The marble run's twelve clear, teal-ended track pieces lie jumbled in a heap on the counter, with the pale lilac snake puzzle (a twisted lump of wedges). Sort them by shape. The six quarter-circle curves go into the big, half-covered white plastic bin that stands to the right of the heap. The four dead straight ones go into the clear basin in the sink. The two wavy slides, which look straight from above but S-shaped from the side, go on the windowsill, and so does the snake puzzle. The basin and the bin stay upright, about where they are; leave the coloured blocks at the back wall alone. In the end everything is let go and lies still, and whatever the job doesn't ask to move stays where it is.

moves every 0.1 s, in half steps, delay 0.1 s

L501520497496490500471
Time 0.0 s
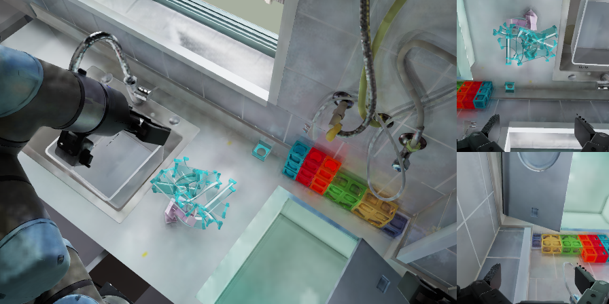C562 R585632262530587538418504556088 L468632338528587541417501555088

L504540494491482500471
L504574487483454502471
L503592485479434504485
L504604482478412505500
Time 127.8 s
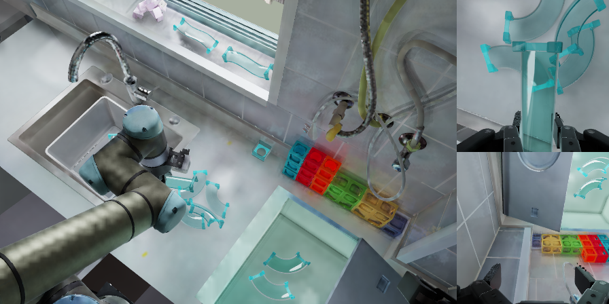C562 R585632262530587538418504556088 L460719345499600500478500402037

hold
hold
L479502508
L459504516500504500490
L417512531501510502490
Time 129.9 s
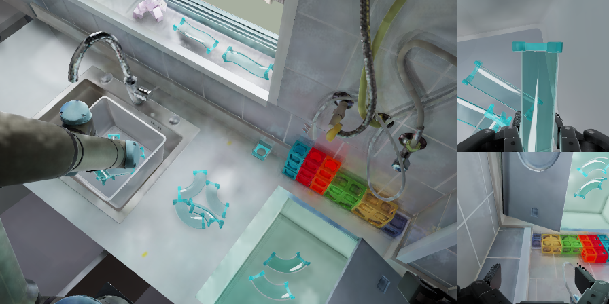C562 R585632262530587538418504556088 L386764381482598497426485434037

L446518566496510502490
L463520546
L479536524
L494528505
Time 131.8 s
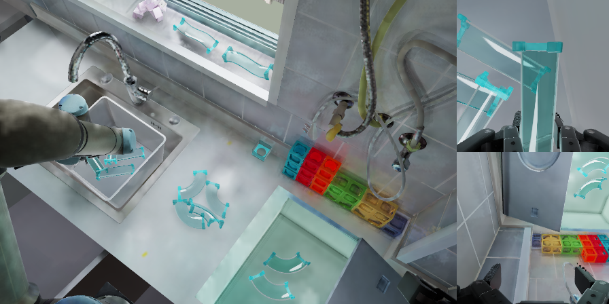C562 R585632262530587538418504556088 L378772391481598496423483438037

L498506501
L500508500
L499506498
L499506498
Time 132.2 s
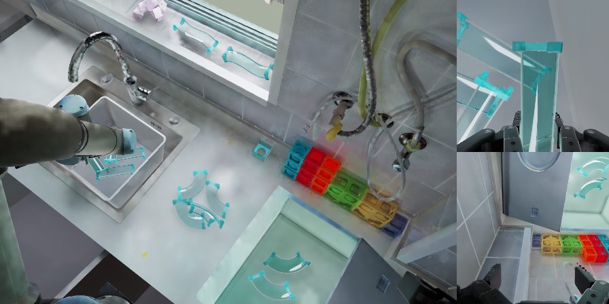C562 R585632262530587538418504556088 L378773391481598496423483438037

L499506498
L499508498
L499508498
L499508498
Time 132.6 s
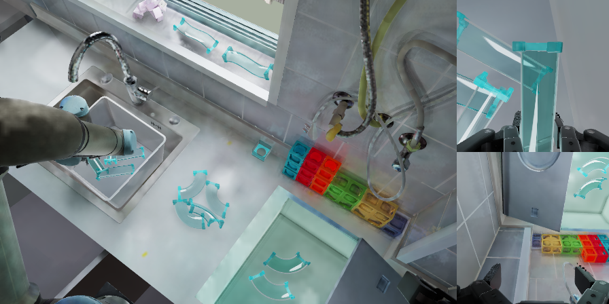C562 R585632262530587538418504556088 L378774391481598496423483438037

L500506500
L500506500
L500504500
L498506501
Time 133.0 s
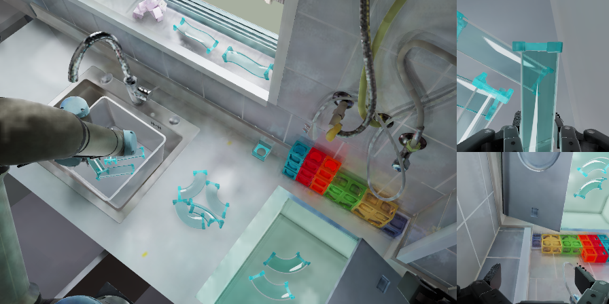C562 R585632262530587538418504556088 L378775391481598496423483438037

L498506501
L500508500
L499506498
L499506498
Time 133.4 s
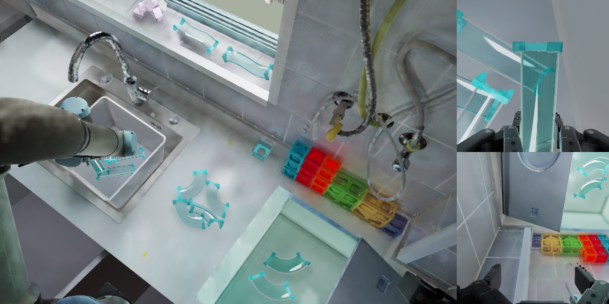C562 R585632262530587538418504556088 L378776391481598496423483438037

L499506498
L499508498
L499508498
L499508498
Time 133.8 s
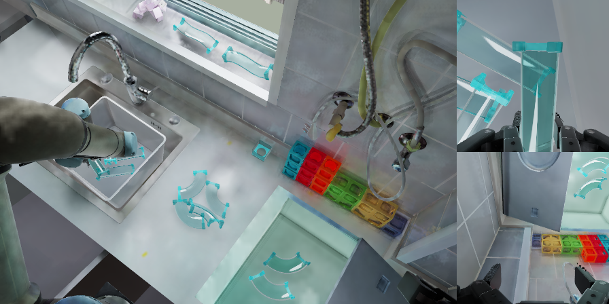C562 R585632262530587538418504556088 L378777391481598496423483438037

L500506500
L500506500
L498506501
L498506501
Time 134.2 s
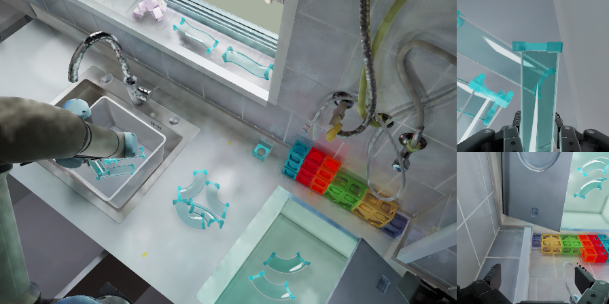C562 R585632262530587538418504556088 L378778391481598496423483438037

L500508500
L499506498
L499506498
L499504498
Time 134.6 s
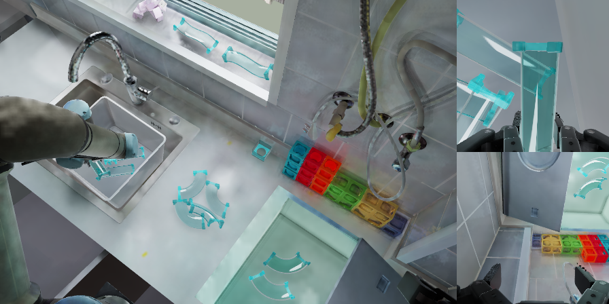C562 R585632262530587538418504556088 L378779391481598496423483438037

L499506498
L499506498
L500508500
L500508500
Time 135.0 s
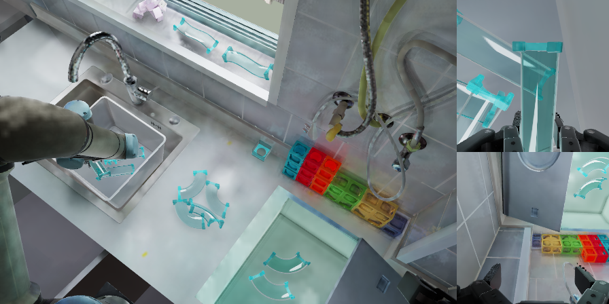C562 R585632262530587538418504556088 L378779391481598496423483438037

L498508501
L500506500
L500506500
L500506500
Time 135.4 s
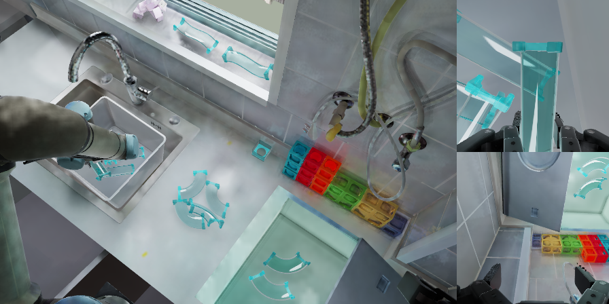C562 R585632262530587538418504556088 L378780391481598496423483438037

L499508498
L500506500
L500506500
L500506500
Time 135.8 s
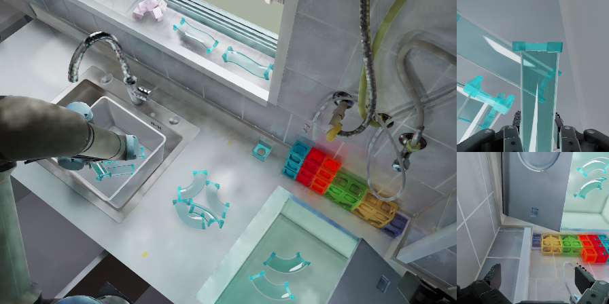C562 R585632262530587538418504556088 L378781391481598496423483438037

L500506500
L500506500
L500506500
L500506500
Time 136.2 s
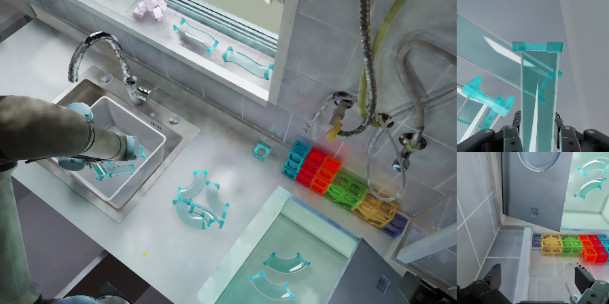C562 R585632262530587538418504556088 L378782391481598496423483438037

L500506500
L500506500
L498506501
L498506501
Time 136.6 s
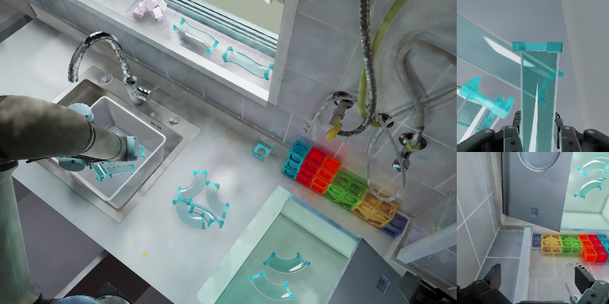C562 R585632262530587538418504556088 L378783391481598496423483438037

L500500500
L500500500
hold
hold
L500498500500500500515
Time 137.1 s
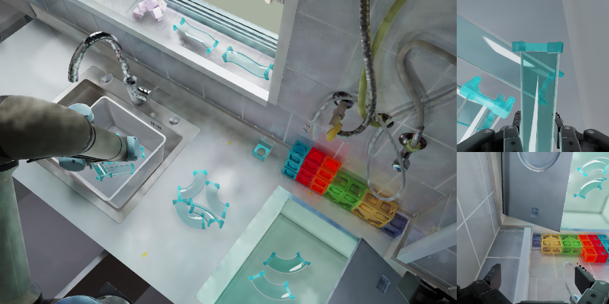C562 R585632262530587538418504556088 L378783391481598496423483438037

L500498500500500500515
L500498500500500500515
L500498500500500500513
hold
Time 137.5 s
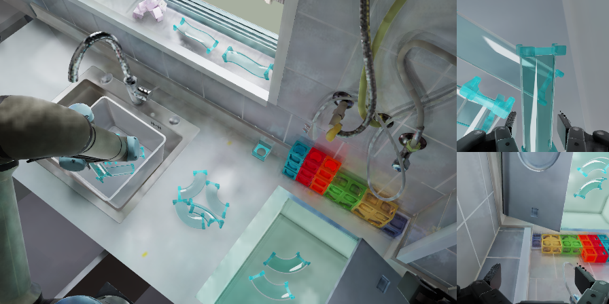C562 R585632262530587538418504556088 L378783391481598496423483438052

hold
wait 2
L502484499
L503468501
L513442495500504500500
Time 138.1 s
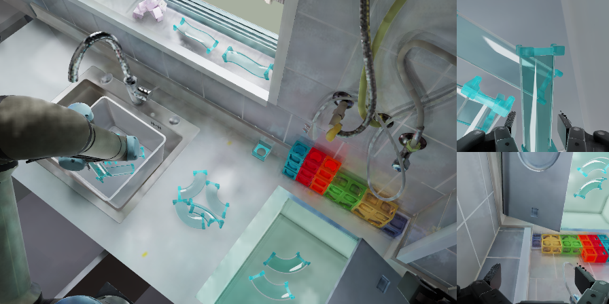C562 R585632262530587538418504556088 L378781391481598496423483438052

L523426488499506498500
L554424461496518497500
L577432440495528496500
L600432431495542494508
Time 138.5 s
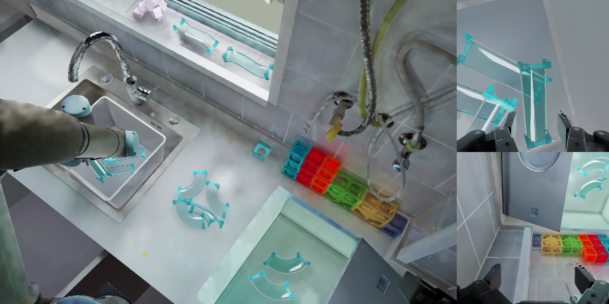C562 R585632262530587538418504556088 L387768385482598496418483446052

L602422439494546492508
L607410450494554492508
L607402454494558492500
L607394463493564490500
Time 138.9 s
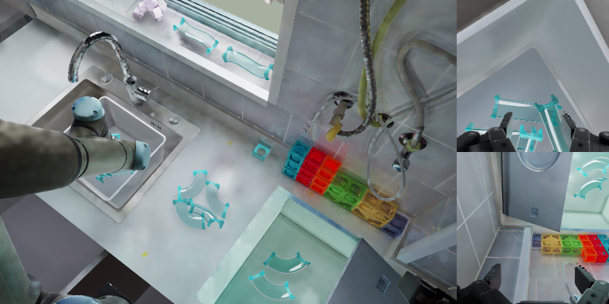C562 R585632262530587538418504556088 L406752375486599498404486476060

L604392467493566490500
L610396469495568489500
L612400465495568491500
L619414460495566491500
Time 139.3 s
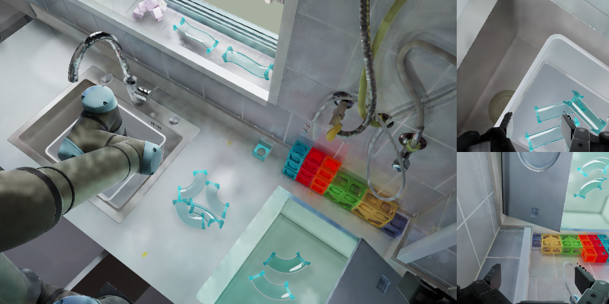C562 R585632262530587538418504556088 L426733369492600498402492519060

L620426454496564493500
L630448447498562492500
L635462438498562492500
L636480433498556492500
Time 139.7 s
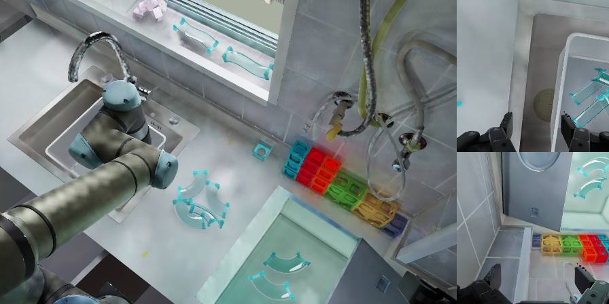C562 R585632262530587538418504556088 L449721359496600499417497556060

L635490431499552494500
L625500436500540496500
L612502443502532495500
L573514463501518497500
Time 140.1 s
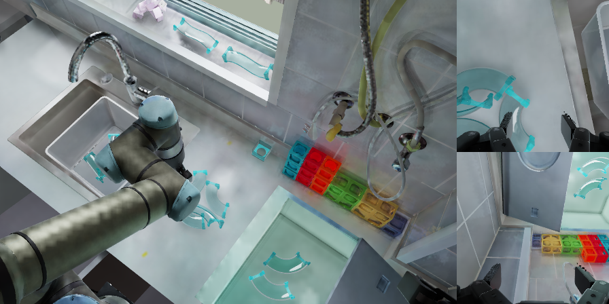C562 R585632262530587538418504556088 L472720348499600500436500577060

L540526477499508498500
L512522494
L505512497
hold
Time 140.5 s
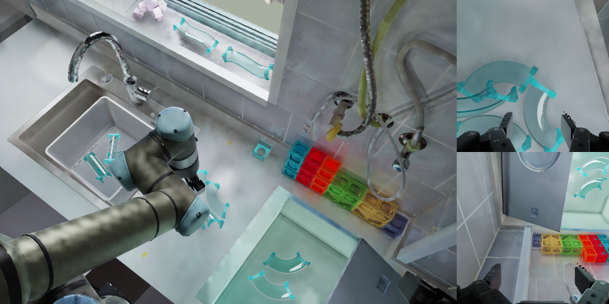C562 R585632262530587538418504556088 L477723345500600500438500579060

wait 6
L500502500
L500504500
L499506498
L499506498
L499506498
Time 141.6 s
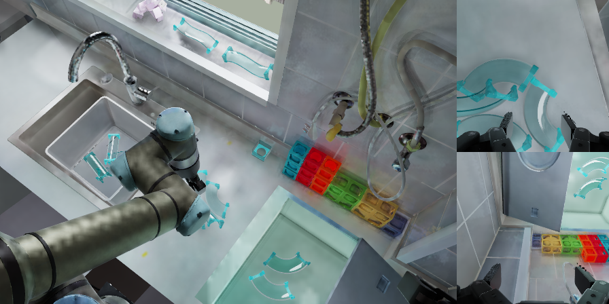C562 R585632262530587538418504556088 L478724345500600500439501579060

L499506498
L499508498
L497506499
L497506499
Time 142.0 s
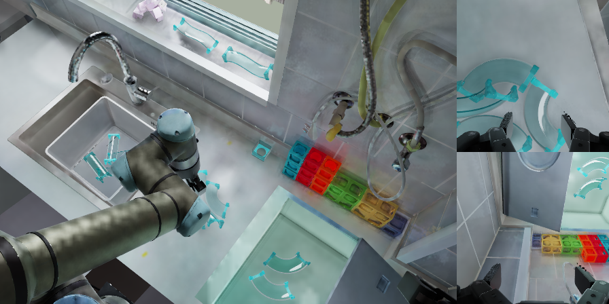C562 R585632262530587538418504556088 L478725345500600500439501579060

L497506499
L497508499
L497508499
L496506497
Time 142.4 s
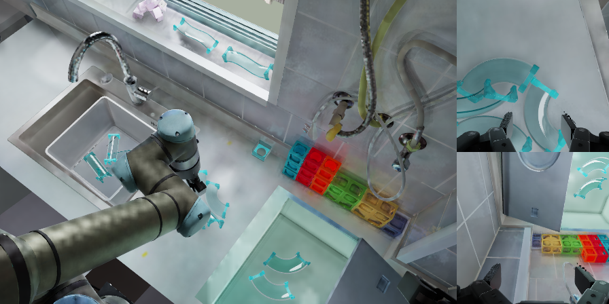C562 R585632262530587538418504556088 L478726345500600500439501579060

L496506497
L497506499
L497506499
L497506499
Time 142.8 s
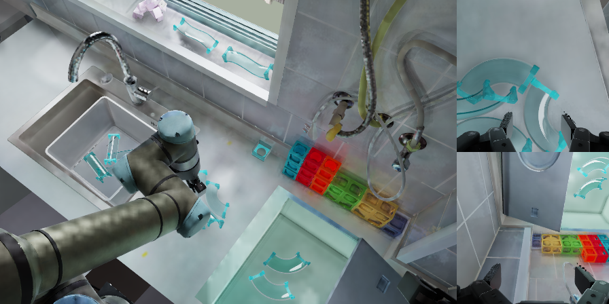C562 R585632262530587538418504556088 L478727345500600500439501579060

L497506499
L497508499
L497508499
L497508499
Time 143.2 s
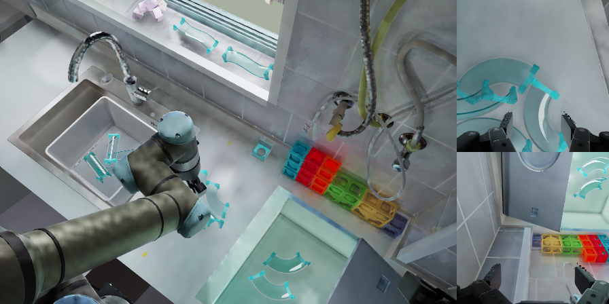C562 R585632262530587538418504556088 L478728345500600500439501579060

L497506499
L496506497
L496506497
L497506499
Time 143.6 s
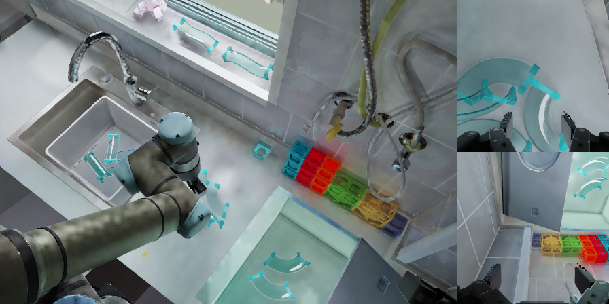C562 R585632262530587538418504556088 L478728345500600500439501579060

L497506499
L497506499
L497506499
L497508499
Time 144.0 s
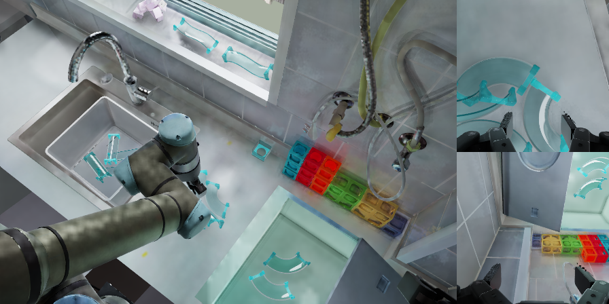C562 R585632262530587538418504556088 L478729345500600500439501579060

L497508499
L496506497
L496506497
L496506497
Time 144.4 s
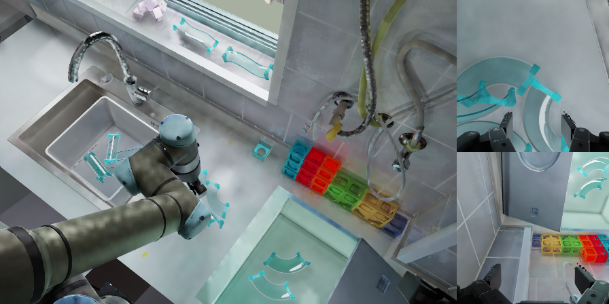C562 R585632262530587538418504556088 L478730345500600499439501579060

L497506499
L497506499
L497508499
L497508499
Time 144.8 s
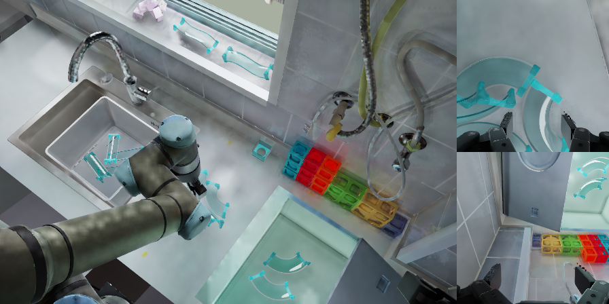C562 R585632262530587538418504556088 L478731345500600500439501579060

L497508499
L497506499
L497506499
L497506499
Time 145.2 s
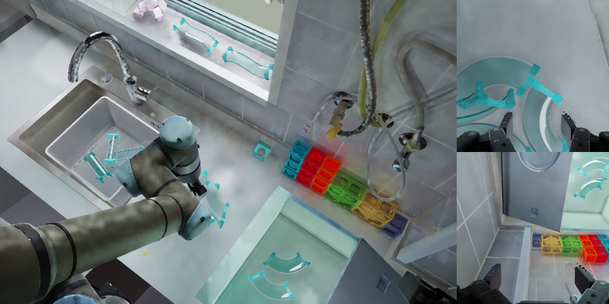C562 R585632262530587538418504556088 L478732345500600500439501579060

L496506497
L496506497
L496506497
L497508499
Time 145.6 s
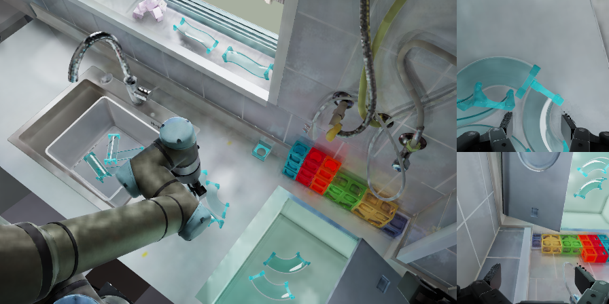C562 R585632262530587538418504556088 L478733345500600500439501579060

L497508499
L497506499
L497506499
L497506499
